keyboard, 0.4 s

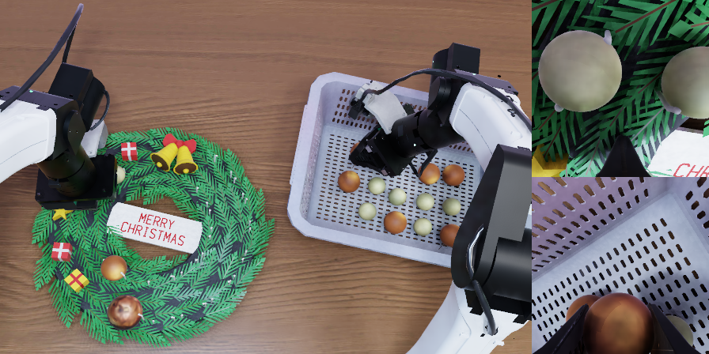R 238 768 393, -43 89 16, 64 17 74, 33. L -166 803 304, 11 99 -3, 99 -11 6, 0. Camera 833, 10 91 41, 99 -11 0

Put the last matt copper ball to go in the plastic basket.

R> a2 f31 s1 x4 L> w1
